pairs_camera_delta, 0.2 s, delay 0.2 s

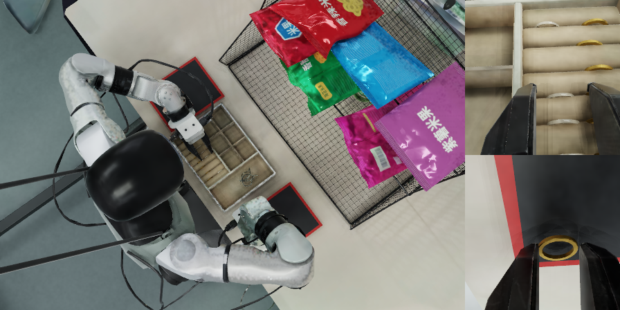R 84 217 1178, 25 42 87, 81 -58 5, 18. L -68 -4 1211, 49 78 39, -82 56 -10, 24. Camera 1220, 0 -19 -98

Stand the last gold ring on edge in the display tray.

R: position x=-20 y=-28 z=-10 rotation rx=+9.1 ry=-6.8 rz=+0.4 grip=-6 | L: position x=-5 y=-10 z=-12 rotation rx=+12.7 ry=+0.1 rz=+7.5 grip=+1
